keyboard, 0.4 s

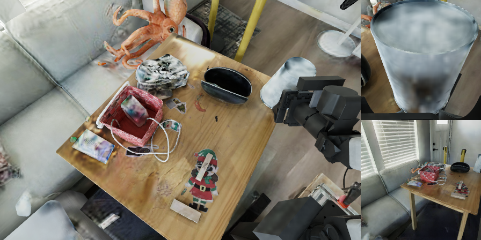R 329 529 305, -1 53 85, 100 -2 3, 56. Camera 545, 1 89 45, 100 -1 0

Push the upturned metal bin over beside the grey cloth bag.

> d7 r1 w27 q14
